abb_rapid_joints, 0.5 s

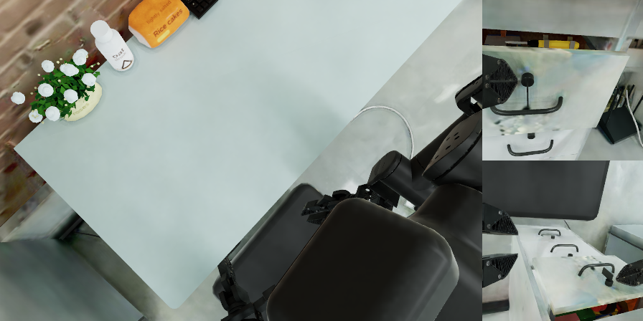R joints 2 -60 85 -109 15 19 -15, 79 -131 -109, 33 51 -79, 92 1 39, 25. L joints 4 44 -81 -91 -27 32 36, 169 132 -134, 73 -35 -59, -63 0 -78, 0. Camera 199 22 998, 11 -12 -99, -73 -69 0
T_ROB_R: MoveAbsJ [1.7,-60.4,85.3,-109.4,14.7,19.1,-15.4], vmax, fine, tool0;
T_ROB_R: g_MoveTo 25.0;
T_ROB_L: MoveAbsJ [4.2,44.3,-81.4,-91.4,-27.0,31.9,35.9], vmax, fine, tool0;
T_ROB_L: g_MoveTo 0.0;

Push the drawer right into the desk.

T_ROB_R: g_MoveTo 26.2;
T_ROB_L: MoveAbsJ [3.3,44.3,-81.1,-90.6,-26.6,31.7,34.6], vmax, fine, tool0;
